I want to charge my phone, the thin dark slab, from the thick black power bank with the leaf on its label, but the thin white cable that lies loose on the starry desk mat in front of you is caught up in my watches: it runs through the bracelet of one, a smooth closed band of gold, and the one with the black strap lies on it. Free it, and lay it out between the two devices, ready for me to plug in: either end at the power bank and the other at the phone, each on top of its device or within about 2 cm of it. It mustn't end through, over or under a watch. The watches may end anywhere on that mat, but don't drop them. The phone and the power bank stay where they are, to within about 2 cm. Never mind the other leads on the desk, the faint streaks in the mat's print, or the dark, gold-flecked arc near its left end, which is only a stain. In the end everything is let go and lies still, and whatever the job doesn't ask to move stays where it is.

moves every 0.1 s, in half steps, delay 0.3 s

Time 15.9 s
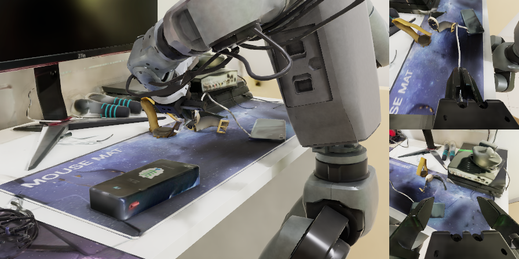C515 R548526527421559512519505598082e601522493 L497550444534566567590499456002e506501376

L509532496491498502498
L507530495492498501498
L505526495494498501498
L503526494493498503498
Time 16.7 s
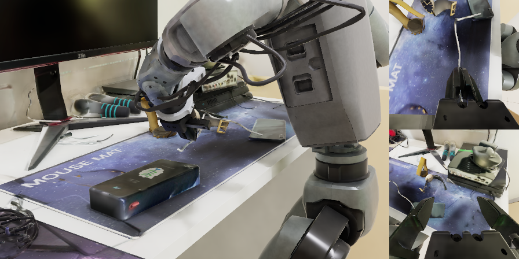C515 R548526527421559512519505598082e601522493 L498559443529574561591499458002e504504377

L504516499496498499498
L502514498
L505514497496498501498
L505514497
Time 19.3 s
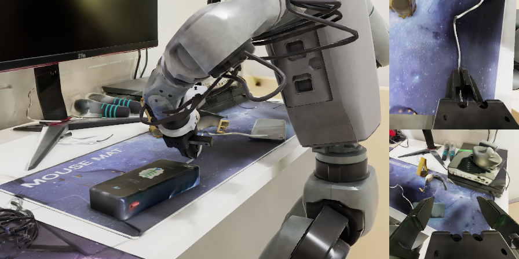C515 R548526527421559512519505598082e601522493 L498567442525579556592498461002e504509379

L500500500498498500532
L500502500498498500522
L500502498500500500505
hold
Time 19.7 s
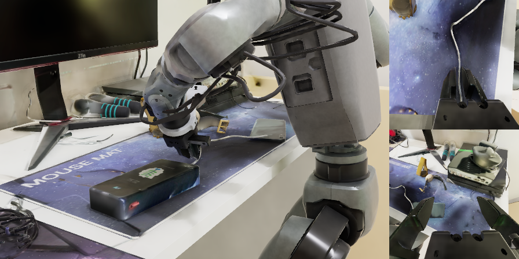C515 R548526527421559512519505598082e601522493 L498567442525579556592499461020e504509379

hold
hold
L498488500
L498476498
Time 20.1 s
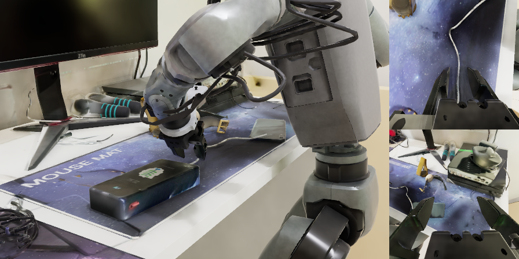C515 R548526527421559512519505598082e601522493 L498567442525579556592498461033e504509379

L498466498
L496462499
L496460501
L496460501
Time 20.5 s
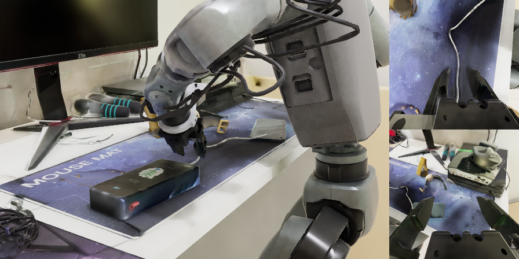C515 R548526527421559512519505598082e601522493 L498565441525580555592498461033e504506378

L493468503
L492470499
L491470492
L490466490
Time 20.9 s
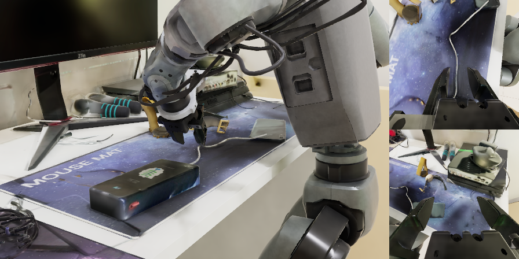C515 R548526527421559512519505598082e601522493 L498559440525580555592498462033e504501377

L487464492
L488466490
L488466488
L490472488
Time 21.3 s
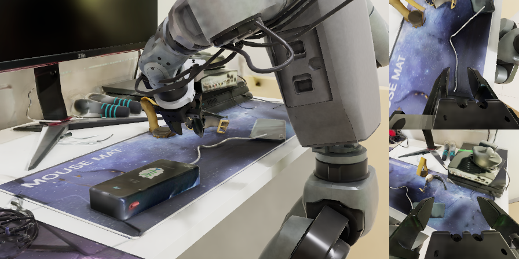C515 R548526527421559512519505598082e601522493 L497554439525579555592498461033e506500376

L493482493
L496492497
hold
hold
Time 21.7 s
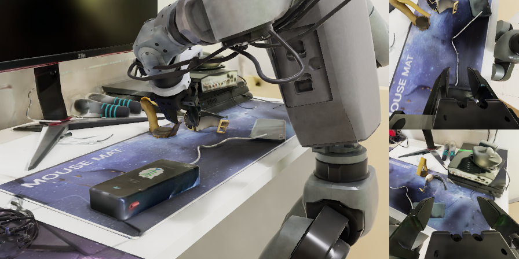C515 R548526527421559512519505598082e601522493 L495549437524579556592500461033e510500374

hold
hold
hold
hold
hold
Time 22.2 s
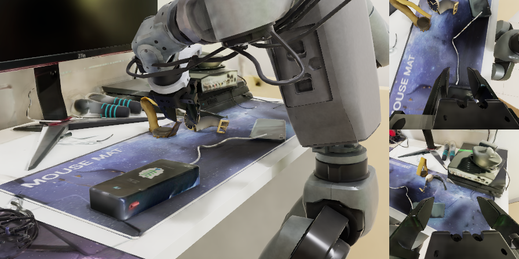C515 R548526527421559512519505598082e601522493 L495549437524579556592500461033e510500374

hold
hold
hold
hold
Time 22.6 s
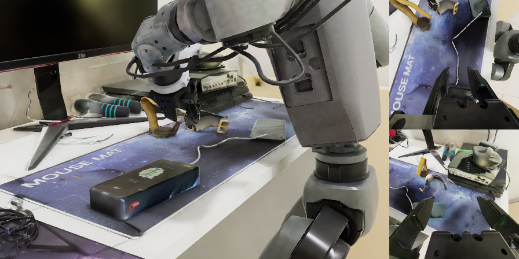C515 R548526527421559512519505598082e601522493 L495549437524579556592500461033e510500374

hold
hold
